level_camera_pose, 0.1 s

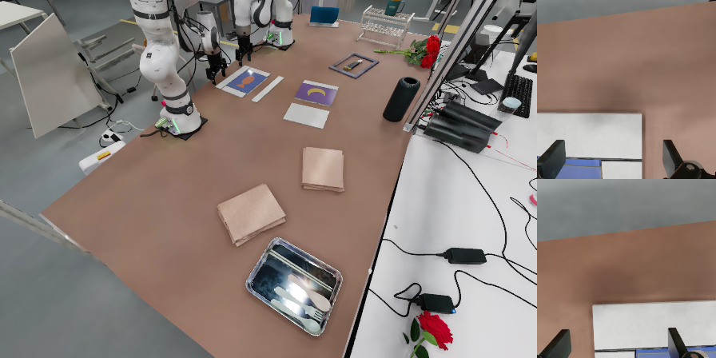R -302 730 1272, 0 100 8, 54 -7 84, 88. L -162 734 1477, -4 100 -3, 55 5 83, 88. Camera 767, -1 80 59, 100 1 0
R424682568500600508554493584088 L459684619496600497555505583088

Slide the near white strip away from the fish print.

R423685566504600507554492584088 L459685621495600493554509584088
